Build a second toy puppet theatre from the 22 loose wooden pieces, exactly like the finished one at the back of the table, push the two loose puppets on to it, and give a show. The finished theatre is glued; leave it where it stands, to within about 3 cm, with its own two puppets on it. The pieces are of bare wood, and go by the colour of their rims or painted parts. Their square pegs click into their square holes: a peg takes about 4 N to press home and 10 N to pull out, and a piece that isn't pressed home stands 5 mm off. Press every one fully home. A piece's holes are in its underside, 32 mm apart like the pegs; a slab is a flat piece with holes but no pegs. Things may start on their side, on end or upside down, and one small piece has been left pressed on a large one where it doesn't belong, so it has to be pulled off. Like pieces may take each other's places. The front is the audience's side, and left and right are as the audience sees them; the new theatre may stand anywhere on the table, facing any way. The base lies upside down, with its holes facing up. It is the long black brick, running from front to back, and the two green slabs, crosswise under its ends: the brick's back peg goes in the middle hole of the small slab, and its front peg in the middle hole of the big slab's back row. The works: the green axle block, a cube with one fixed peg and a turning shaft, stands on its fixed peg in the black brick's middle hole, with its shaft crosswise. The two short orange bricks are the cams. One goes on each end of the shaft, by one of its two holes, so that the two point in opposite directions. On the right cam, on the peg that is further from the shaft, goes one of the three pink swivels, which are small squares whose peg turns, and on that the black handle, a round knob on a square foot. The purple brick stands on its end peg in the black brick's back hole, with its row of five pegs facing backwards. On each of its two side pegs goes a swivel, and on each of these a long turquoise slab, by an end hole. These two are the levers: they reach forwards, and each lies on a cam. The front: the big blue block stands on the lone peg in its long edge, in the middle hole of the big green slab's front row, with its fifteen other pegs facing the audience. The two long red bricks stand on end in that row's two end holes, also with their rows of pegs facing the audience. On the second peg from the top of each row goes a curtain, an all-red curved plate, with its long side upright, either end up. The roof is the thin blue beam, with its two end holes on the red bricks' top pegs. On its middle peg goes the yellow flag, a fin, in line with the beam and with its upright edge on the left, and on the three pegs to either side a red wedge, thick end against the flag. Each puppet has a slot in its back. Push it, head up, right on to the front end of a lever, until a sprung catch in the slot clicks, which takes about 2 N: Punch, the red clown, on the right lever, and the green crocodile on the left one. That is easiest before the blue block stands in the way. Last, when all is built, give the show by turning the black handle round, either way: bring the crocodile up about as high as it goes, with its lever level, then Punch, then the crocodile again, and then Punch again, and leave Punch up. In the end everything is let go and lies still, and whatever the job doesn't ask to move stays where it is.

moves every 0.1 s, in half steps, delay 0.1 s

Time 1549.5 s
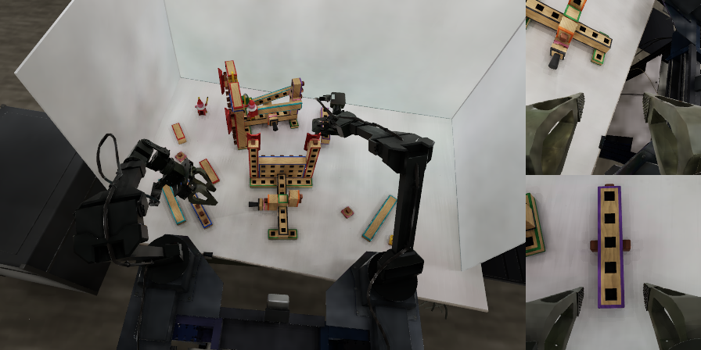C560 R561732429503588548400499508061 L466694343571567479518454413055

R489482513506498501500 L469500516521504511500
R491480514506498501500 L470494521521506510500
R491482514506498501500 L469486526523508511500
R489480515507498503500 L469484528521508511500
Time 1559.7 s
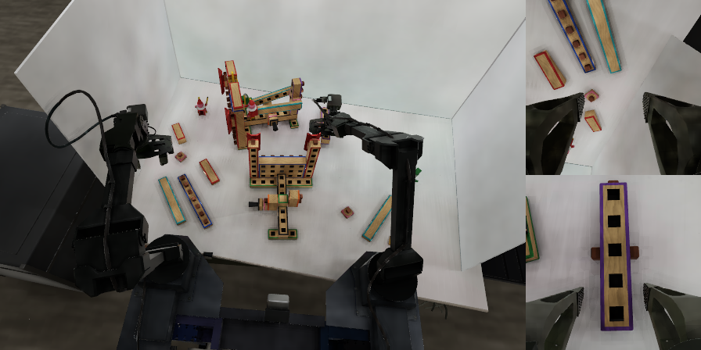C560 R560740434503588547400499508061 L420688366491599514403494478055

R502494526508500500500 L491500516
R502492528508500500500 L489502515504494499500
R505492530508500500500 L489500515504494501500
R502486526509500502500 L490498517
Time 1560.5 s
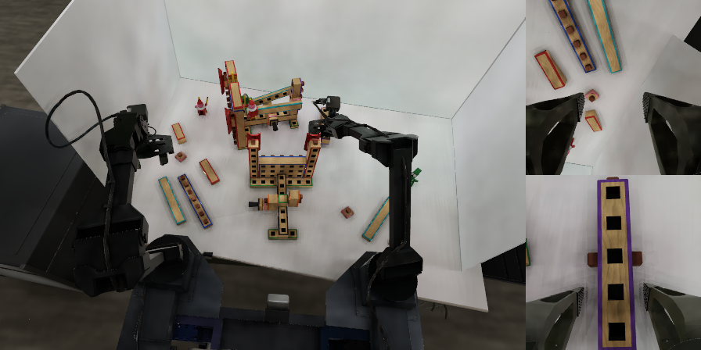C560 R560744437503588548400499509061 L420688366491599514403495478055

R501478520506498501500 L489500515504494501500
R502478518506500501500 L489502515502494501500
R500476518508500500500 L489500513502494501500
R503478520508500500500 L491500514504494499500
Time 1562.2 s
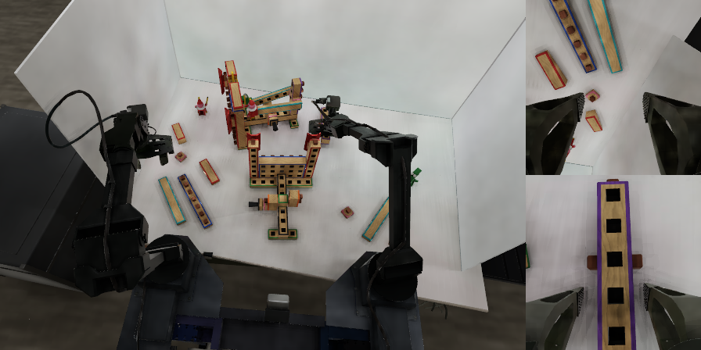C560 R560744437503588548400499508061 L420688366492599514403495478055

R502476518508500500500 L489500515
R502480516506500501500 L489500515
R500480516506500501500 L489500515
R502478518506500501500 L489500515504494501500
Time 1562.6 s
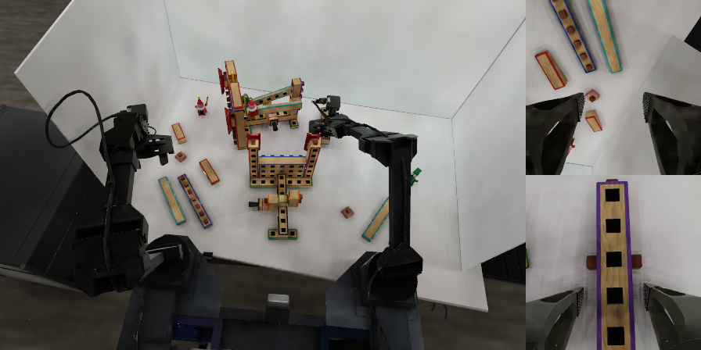C560 R560744437503588548400499509061 L420688366491599514403495478055

R500480516506500501500 L489502515504494499500
R502478518507500503500 L489502515504494499500
R500476518509498502500 L491500514504494499500
R502478518508500500500 L489502515502494501500
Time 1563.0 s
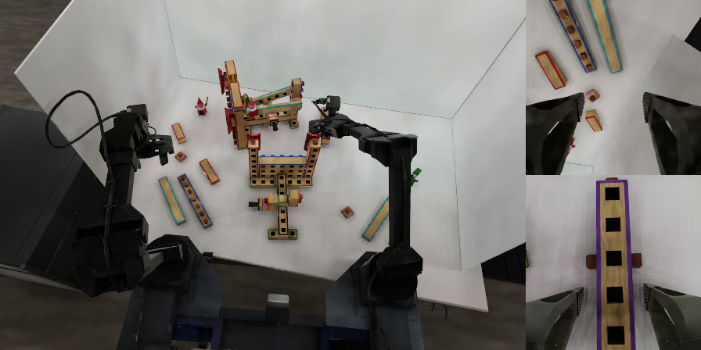C560 R560744437503588548400499509061 L420688366492599514403495478055

R502478516508500500460 L489500515504494501500
R499480515506500501460 L489500515
R497480515506500501460 L489502515
R502480516506500501469 L489500515
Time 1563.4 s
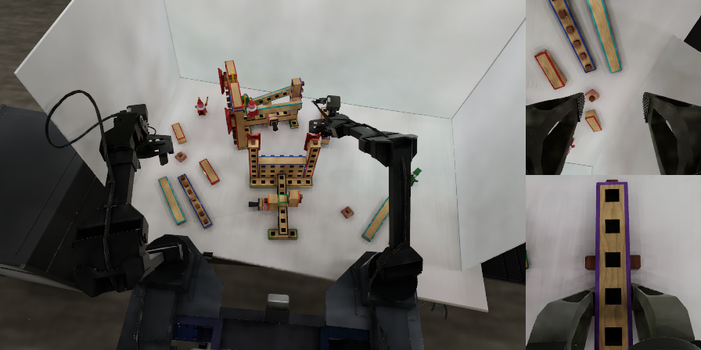C560 R560744437503588548400499509031 L420688366491599514403494478055

R501480514506500501469 L491502514
R502478516506500501469 L489500515
R499480515506498501490 L489502515
R499480515506500501490 L491500514
R501480514506500501490 L489500515
R499482515506500501490 L491502514
R501480514506500501490 L491502512
R498478517507500503490 L491502514
R500478516507500503490 L489502515
R499480515506498501490 L491502514
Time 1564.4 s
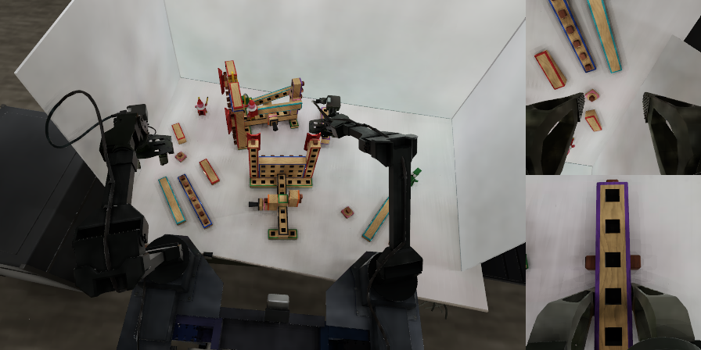C560 R560744437503588548400499509031 L420688366491599514403494478055

R497480515506500501490 L491500514
R499480515506500501490 L489500515
R499480515506500501490 L489500515
R500480516506500501490 L491498516504496499500
R501480514506500501490 L489500515
R502478518506500501490 L489500513502494500500
R501480514506500501490 L489502513502494500500
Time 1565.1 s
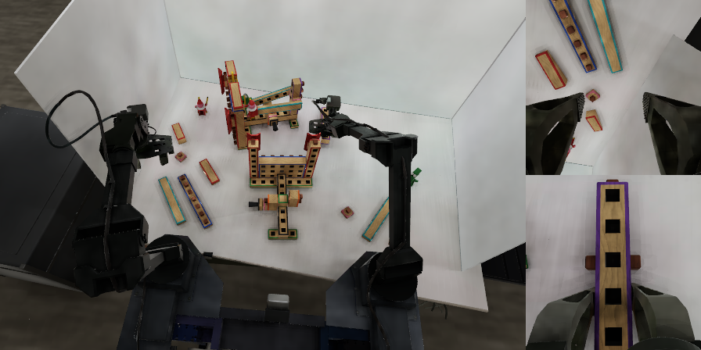C560 R560744437503588548400499509031 L420688366492599514403495478055

R498478517506500501490 L489502515504494499500
R501480514506500501490 L489502515502494501500
R499480515507500503490 L487502515504494501500
R500480516507500503490 L487502515504494501500
R500480516506500501490 L489500515504494499500
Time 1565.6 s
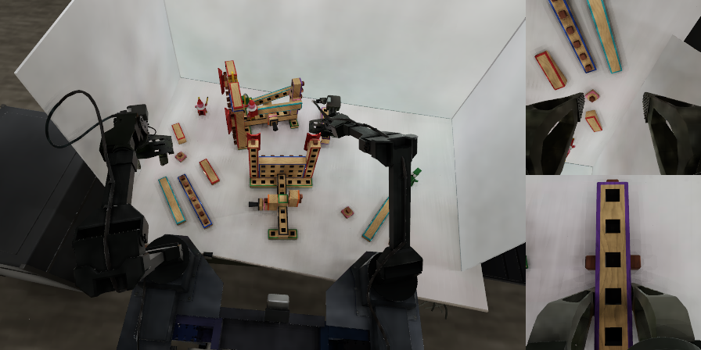C560 R560744437503588548400499509031 L420688366491599514403495478055

R498480517508498500490 L489500515
R500480516508498500490 L491500514504494499500
R501482514506500501490 L489500515502494501500
R499478515506500501490 L489500515502494501500
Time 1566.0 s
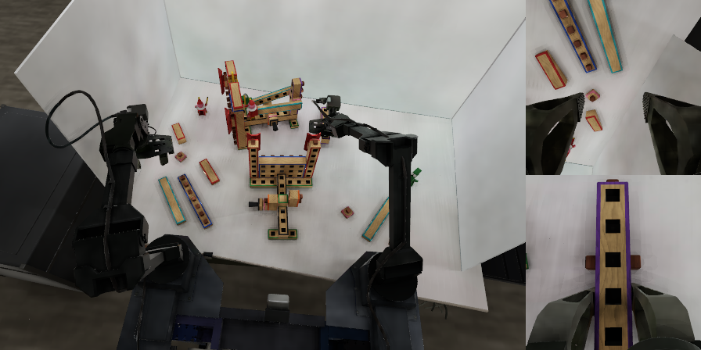C560 R560744438503588548400499508031 L420688366492599514403495478055

R497482513506500501490 L490500517504494499500
R501480514506500501490 L488498517504494501500
R499482513506500501490 L491500514
R500480516506500501490 L489502515
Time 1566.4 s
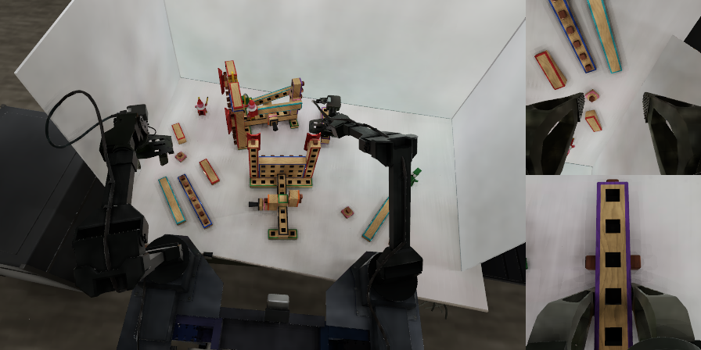C560 R561744438504588548400499509031 L420688366491599514403494478055

R499480515506500501490 L490500517504496499500
R497478515507500503490 L491500516504494499500
R498478517507498503490 L491502516504494499500
R499480515506500501490 L489500515504494501500
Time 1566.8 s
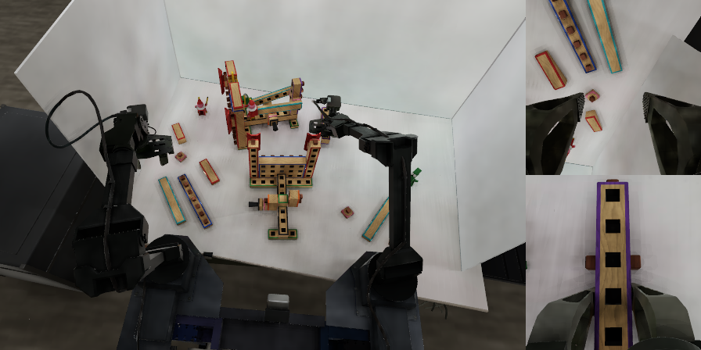C560 R561744438503588548400499509031 L420688366491599514403495478055

R499480515506500501490 L489500515502494501500
R499480515506500501490 L489502515
R499482515506498501490 L490500517504496499500
R497482513506498501490 L490500517504494499500
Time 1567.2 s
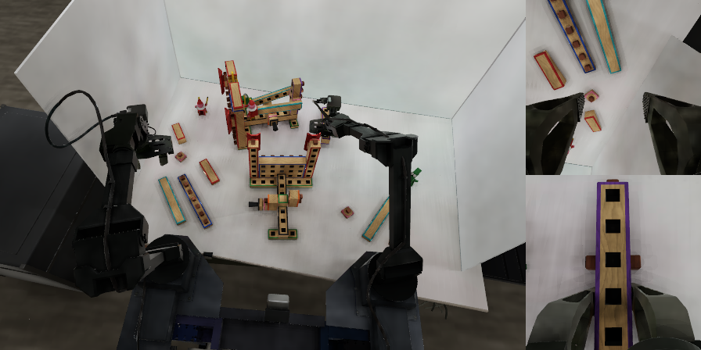C560 R561744438503588548400499509031 L420688366491599513403494478055

R499482515506500501490 L491502516504494499500
R499482515506500501490 L490500517504494499500
R499480515506498501490 L489502515
R497458515509500502490 L489502515
R498436517509500502490 L489500515
R501404522508500500490 L487500515
R498376527510500500490 L487500515504494501500
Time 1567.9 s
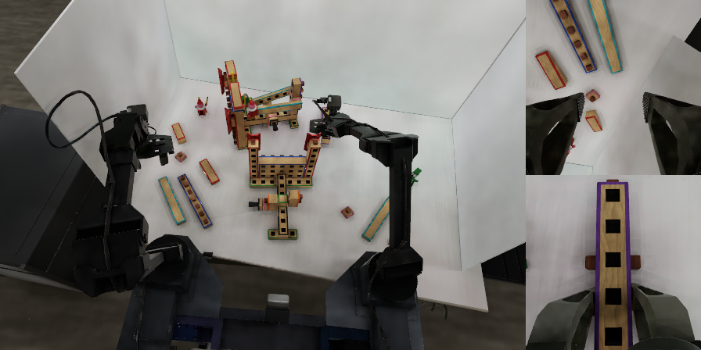C560 R561743437504588547400499509031 L420688366492599514403495478055

R497346540512500499490 L487502515502494501500
R501330547514502499490 L489502515
R502322543514502499490 L489502515
R498320537514500499490 L489500515
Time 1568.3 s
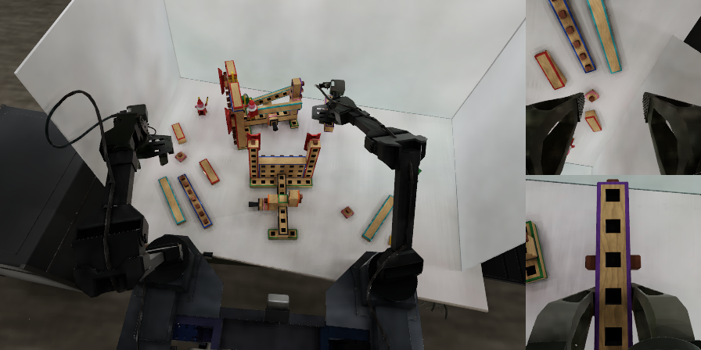C560 R561726440506589546401501510031 L420688366491599514403494478055

R496318528515500501490 L491500516
R494320518513500501490 L490500517504496499500
R480320503509498504490 L489500515504494501500
R468326487508496506490 L491500514504494499500
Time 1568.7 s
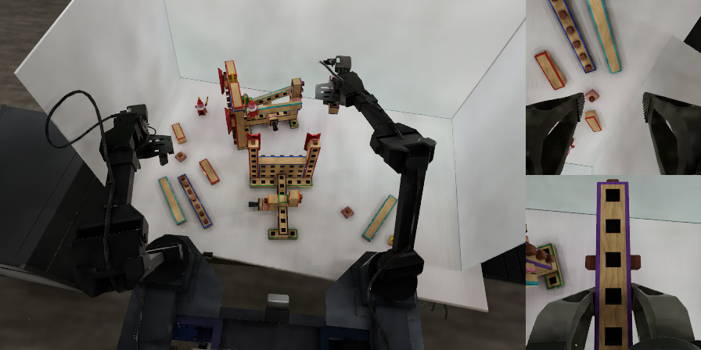C560 R562704442506589545401502511031 L420688366491599513403495478055

R448342463500496510490 L490500517
R436356445495496514490 L490500517504494499500
R430392438491498514490 L490500517504494501500
R436426439489498515490 L489502515
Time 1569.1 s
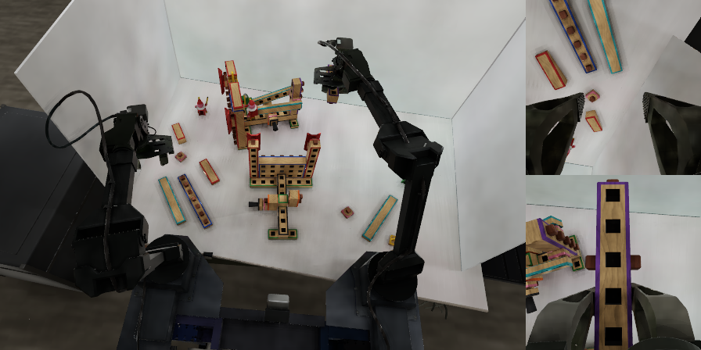C560 R554685434501592538401497510031 L420688366492599514403495478055

R439444440489500515490 L488500517
R459450464498500509490 L490500517
R458460461496500507490 L488500517504494501500
R454472451490500509490 L490500517
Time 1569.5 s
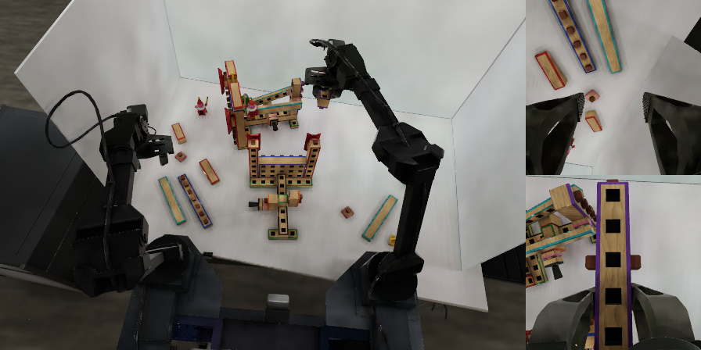C560 R545682424495596528401492511031 L420688366491599514403495478055

R447474439486500511490 L490498517504496501500
R459476456494498508490 L491500516
R459474454494498508490 L489500515
R457476446489500507490 L491502514504494499500
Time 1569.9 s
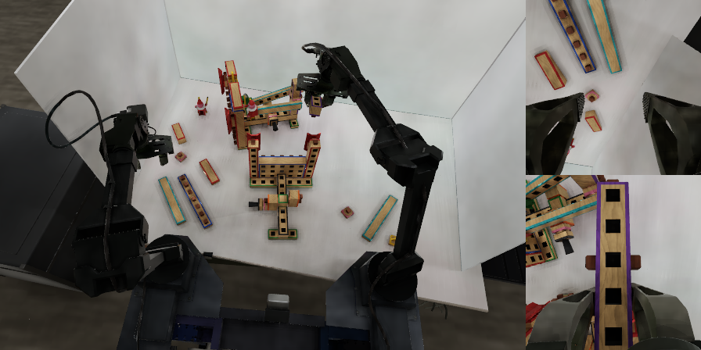C560 R538683415492598517401490512031 L420688366491599514403495478055

R448478434483500508490 L490500517504494501500
R463476455491498506490 L491502514
R467476454491498506490 L489502515
R463476445489500505490 L489502515
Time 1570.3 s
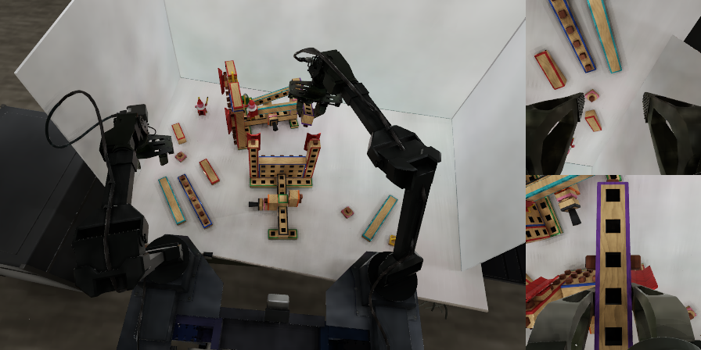C560 R532684406489599505402488513031 L420688366491599514403495478055

R457478432485500506490 L491500514
R466476452491498504490 L491500514
R468478450488498503490 L489500515
R467476440486500503490 L491500514
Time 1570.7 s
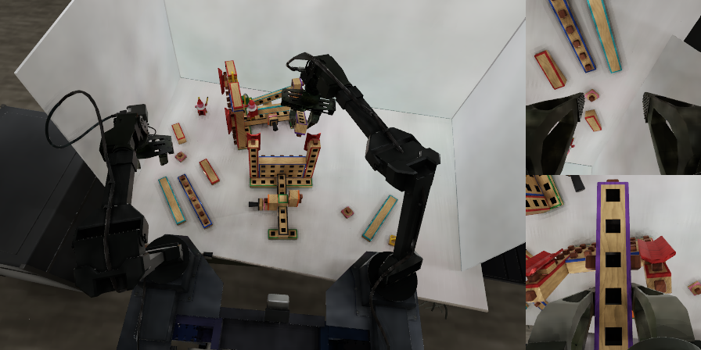C560 R526684396488599493402489515031 L420688366491599514403494478055

R464478426482500502490 L489500515
R472476449491498504490 L489500515
R474476449488498503490 L489500513
R473476438484498502490 L491500514
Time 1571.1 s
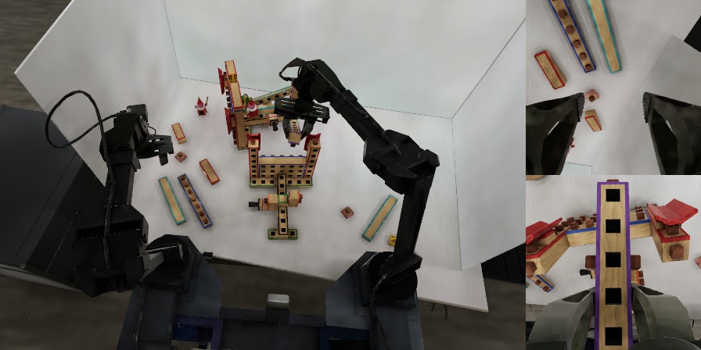C560 R521684386487597481402490516031 L420688366491599514403494478055

R470478425480498501490 L491502514
R475478444488498503490 L489500515
R477474444488498501490 L489500515
R479472435484498500490 L489500515
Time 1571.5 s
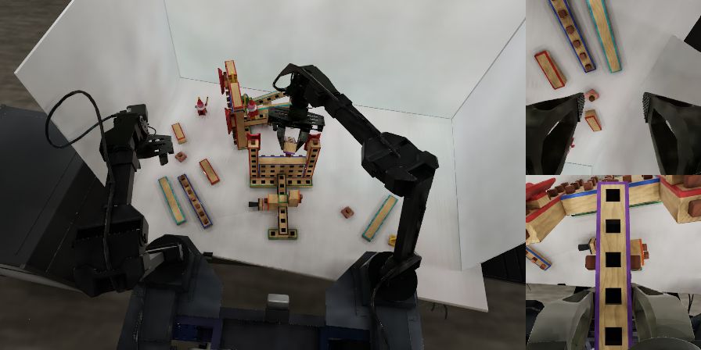C560 R517684375488594468402493516031 L420688366491599514403494478055

R475470420479496499490 L491502512
R481474445488496501490 L489500515
R484474442485496499490 L491500512
R484472432483496496490 L493502512
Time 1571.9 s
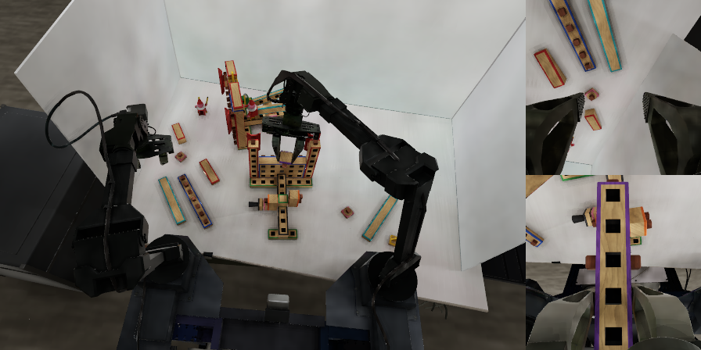C560 R514682364491589456401497516031 L420688367491599514403495477055

R484470422478494495490 L490502511
R482468414476492495490 L491500512
R486470413474492494490 L493500512
R492470420476494495490 L493502512
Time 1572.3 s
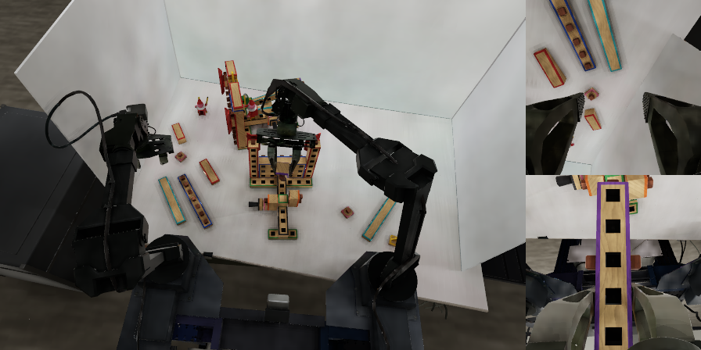C560 R512679352496582442401505513031 L420688367491599515403495477055

R495472419476492493490 L492502510
R496470415473492492490 L492502510
R497474427477492491490 L490500511
R498508439482492492490 L492500510
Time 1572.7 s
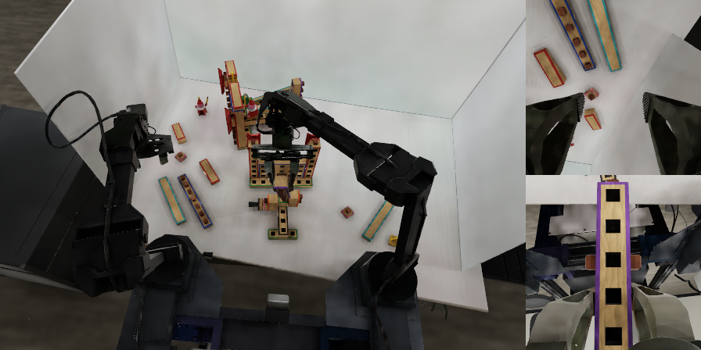C560 R511677338504570429401513508031 L420688367491599515403495477055

R497536451484494493490 L492502510
R497546460488496494490 L492500510
R498560474493498497490 L493500512
R501564487 L493502512
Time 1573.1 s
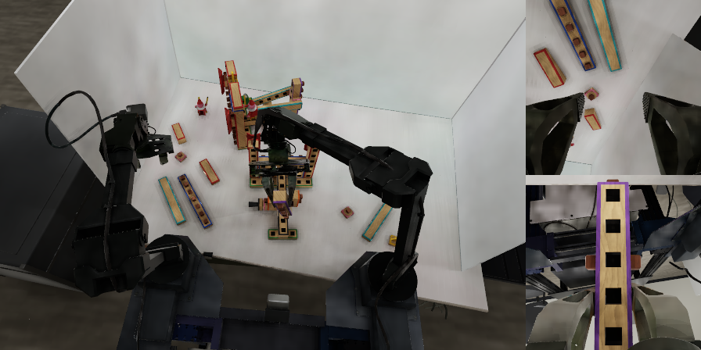C560 R511682331509563423402518503031 L420688367491599515403495477055

R503560493 L492500510
R503550497 L492500510
R501534496 L492500510
R502528500502498500490 L492502510
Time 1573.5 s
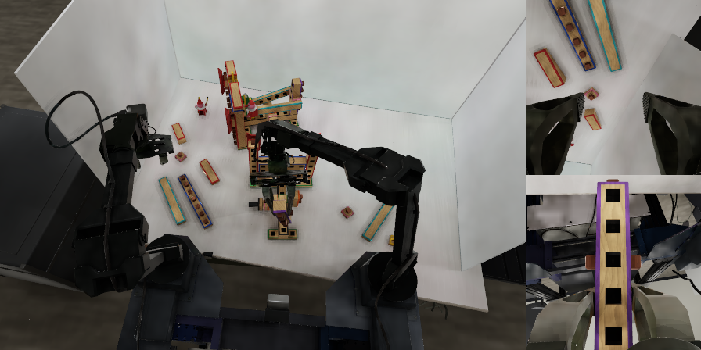C560 R511692329509562422402518503031 L420688367491599515403495477055

R500526500 L494500510
R500524498 L492500510
R500520498 L493500512
R501518498 L492500510
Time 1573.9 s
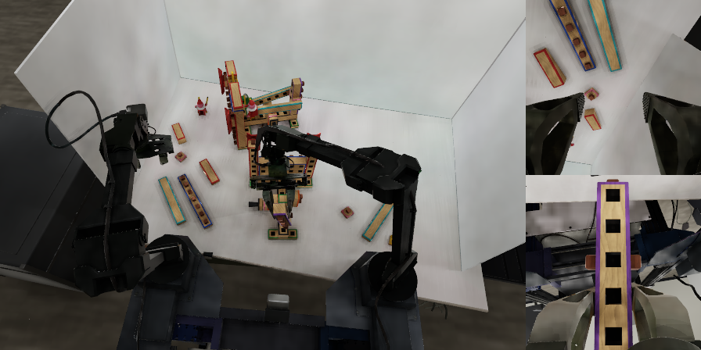C560 R512696329509563423402518503031 L420688367491599515403495477055

R500516498 L492502510
R500516498 L493500512
R500516498 L493500512
R500510498 L493500512
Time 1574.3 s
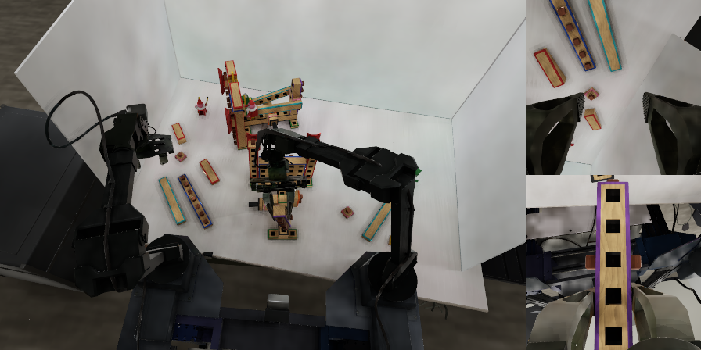C560 R512699329510563423402518503031 L420688367491599515403495477055

L492502510
L492500510
L492500510
L492500510
L492500510
L492500510
L493500512
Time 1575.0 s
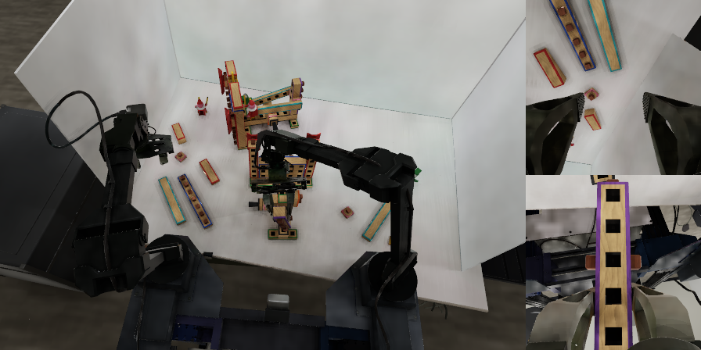C560 R512700329510563423402518502031 L420688367491599514403495477055

L494500510
L494498508
L494496508
L496496507
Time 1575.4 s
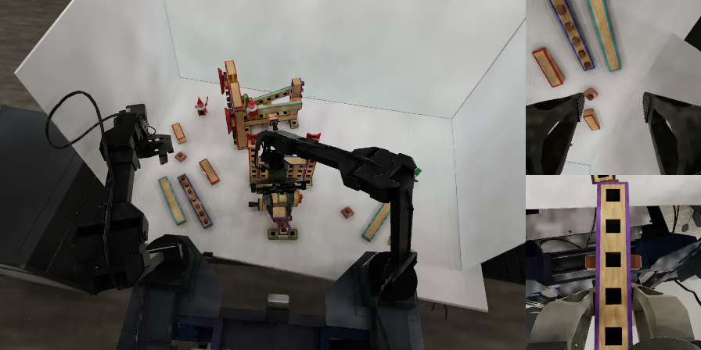C560 R512700329510563423402518502031 L419689367491599514403495476055

L496496507
L496496507
L497498505
L496496507
L496496507
L497496507
L496496507
L496496507
L496496507
L496494507
L497496507
L497496507
L496494509
R502504500 L497496507
R500510500498500500490 L496494507
R502514501 L496496507
R502514500 L496496507
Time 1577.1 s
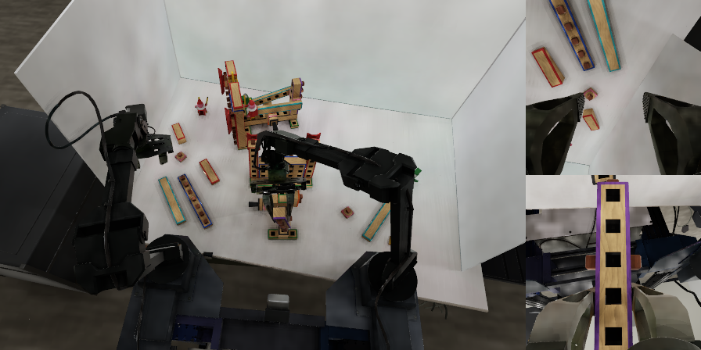C560 R512701329510563423402518502031 L419689367491599514403495476055

R502518501496500501490 L497496507
R502522501 L496496507
R502524501 L496496507
R502520501 L497496507
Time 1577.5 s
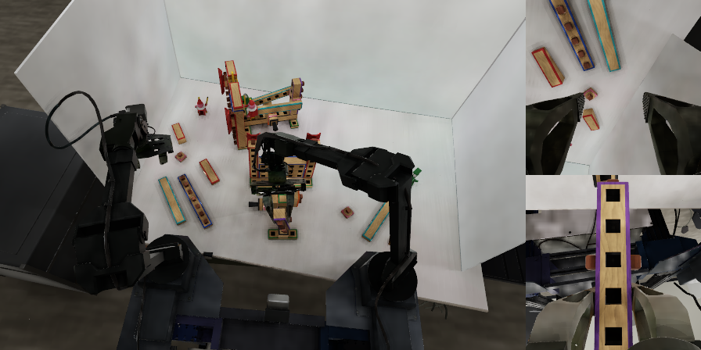C560 R512703328510562423401517501031 L419689367491599514403495476055

R502518501 L497496507
R502514501 L497496507
R502516501 L496496507
R503514503 L497496507
